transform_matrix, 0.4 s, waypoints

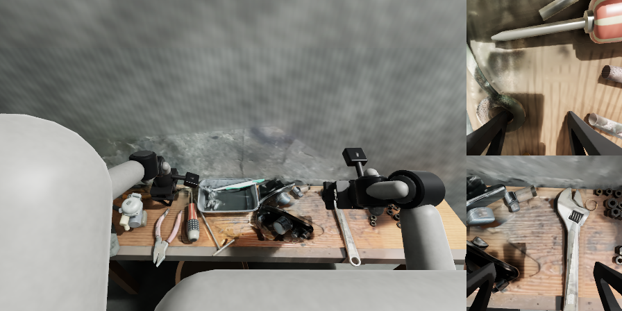R 418 -222 155, 53 3 -85, 3 -100 -1, 89. L 512 283 14, -1 -1 -100, -100 0 1, 55. Base. Camera 64 60 671, 70 1 -71, 0 -100 -1
right matrix: 0.849 0.034 0.527 0.418 0.024 -0.999 0.025 -0.222 0.528 -0.009 -0.849 0.155; gripper: 0.089
left matrix: -0.004 -1.000 -0.007 0.512 -1.000 0.004 -0.010 0.283 0.010 0.007 -1.000 0.014; gripper: 0.055
base: 0.000 0.000 0.000

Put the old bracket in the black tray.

left matrix: -0.007 -1.000 -0.005 0.514 -1.000 0.007 -0.011 0.283 0.011 0.005 -1.000 0.012; gripper: 0.056
base: 0.000 0.000 0.001
